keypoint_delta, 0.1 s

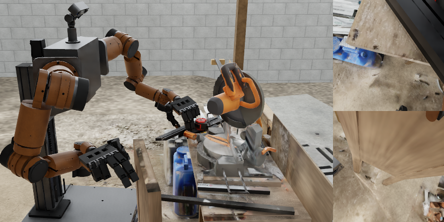R -151 736 1247, 54 84 -5, 10 -1 99, 150, tips -94 -46 167, -184 -207 115, -161 -231 111, -37 -90 43, -19 -109 35. L 102 870 2081, 3 100 -2, 86 -3 -51, 58, tips -97 73 150, -110 132 150, -85 151 150, -36 90 43, -18 109 35. Camera 902, 0 34 94, 100 0 0

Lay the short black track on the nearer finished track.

Ri501500501m500500500r500500499 L491500490496500503504500498r500500500l500500500
